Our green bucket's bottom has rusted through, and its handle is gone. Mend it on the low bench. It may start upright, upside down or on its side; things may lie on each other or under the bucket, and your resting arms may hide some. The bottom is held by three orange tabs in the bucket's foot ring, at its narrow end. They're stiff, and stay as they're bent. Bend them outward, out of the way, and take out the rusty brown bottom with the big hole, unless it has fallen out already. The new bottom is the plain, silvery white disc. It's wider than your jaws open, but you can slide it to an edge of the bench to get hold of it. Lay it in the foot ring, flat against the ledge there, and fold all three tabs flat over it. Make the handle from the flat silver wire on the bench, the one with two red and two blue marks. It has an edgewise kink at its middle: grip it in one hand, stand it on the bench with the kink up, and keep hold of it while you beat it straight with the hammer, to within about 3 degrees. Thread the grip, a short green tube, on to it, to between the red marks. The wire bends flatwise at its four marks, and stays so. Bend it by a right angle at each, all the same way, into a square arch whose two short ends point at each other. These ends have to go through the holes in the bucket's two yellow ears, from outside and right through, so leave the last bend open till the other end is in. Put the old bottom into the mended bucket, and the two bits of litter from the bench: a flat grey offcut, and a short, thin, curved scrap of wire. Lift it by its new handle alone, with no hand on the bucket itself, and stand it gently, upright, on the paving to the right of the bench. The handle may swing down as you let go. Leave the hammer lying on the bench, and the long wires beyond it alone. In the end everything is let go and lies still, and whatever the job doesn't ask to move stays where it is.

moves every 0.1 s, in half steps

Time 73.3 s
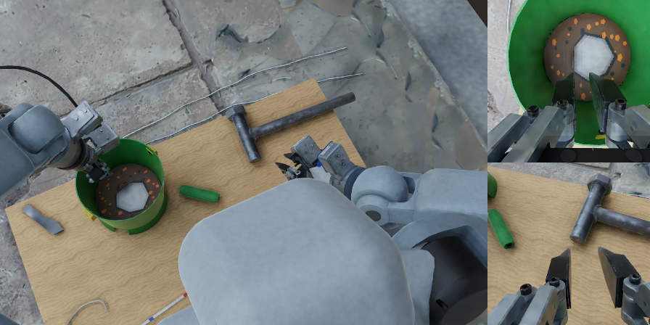C569 R522800368451572549570499571026e640714310 L431794357518597517567500425015e393661281

L461492407496500505507e483458441
L458514391494500504509e487466442
L462516393494500504506
L461526395494498504506
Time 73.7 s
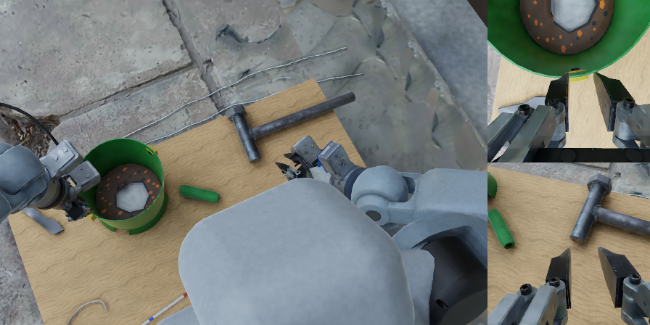C569 R522800368451572549570499571026e640714310 L423795340515598514567501426022e390656270

L469534397494498504505
L472546401494498504506
L474552401494500504505e491504473
L474556401494500504505e492504480
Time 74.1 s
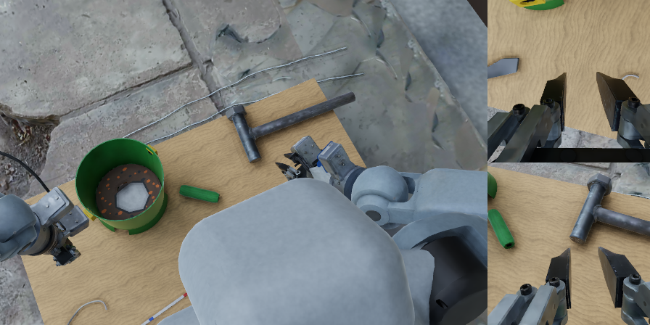C569 R522800368451572549570499571026e640714310 L415805317510599510568501426027e386657260

L472556401492498504500
L475556399492498504505
L475556399494498504505
L486542408492498504514
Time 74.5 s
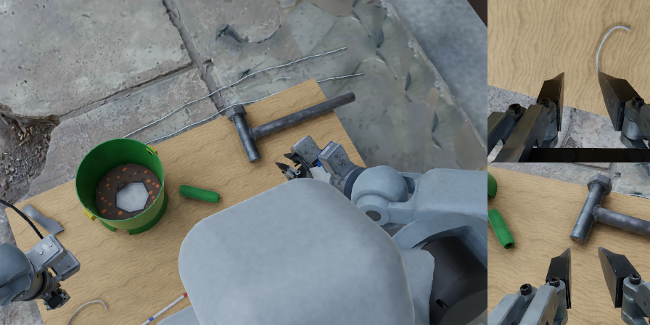C569 R522800368451572549570499571026e640714310 L409816298506600506568501427032e384661255

L498530418492498504513
L501518443495498502509
L503514456495498502500e499502502
L500506481e502498507
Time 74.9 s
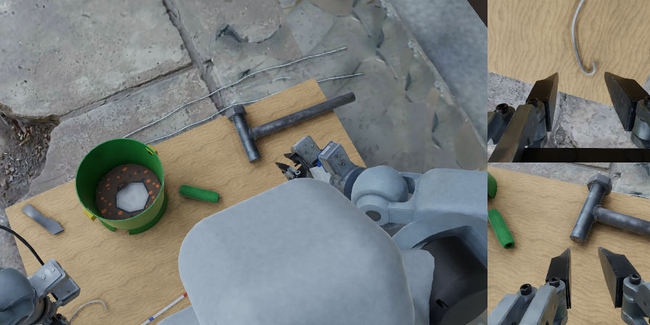C569 R522800368451572549570499571026e640714310 L408819288503600503569500428042e383662253

L503504491
hold
hold
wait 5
L504530499501494498500
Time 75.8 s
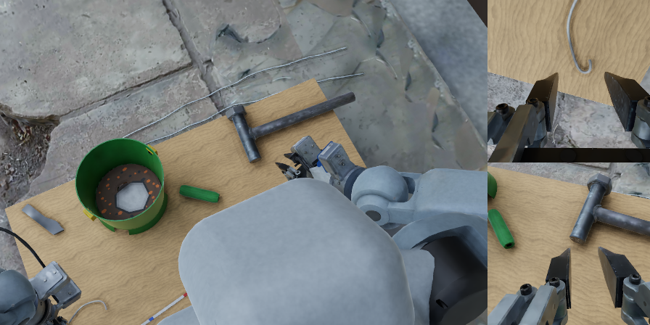C569 R522800368451572549570499571026e640714310 L409820287503600503569500428042e383662253

L508560496501488498500
L506564494498492499500
L505554498
L501534503
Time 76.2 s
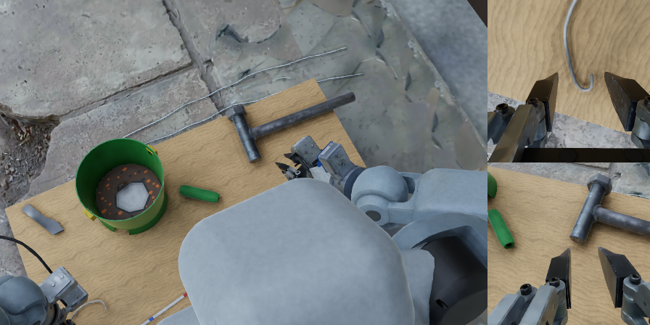C569 R522800368451572549570499571026e640714310 L410832287503600503573499431042e381672258

L500518500
L501512503
L502512501
L502506501500498500460e503502516
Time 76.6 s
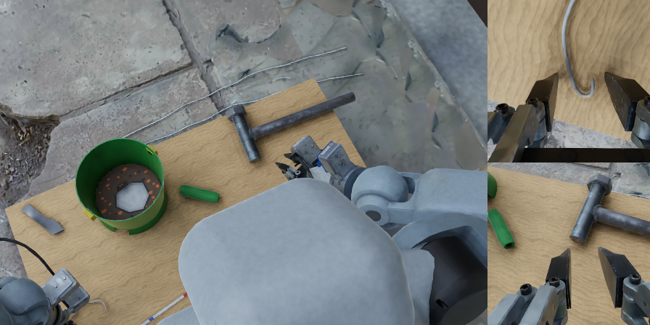C569 R522800368451572549570499571026e640714310 L410834287503600503573500432037e381675260

L501502503500498500460e504496512
L506502496499500497469
L502500494498500499478
L502500494500500500478
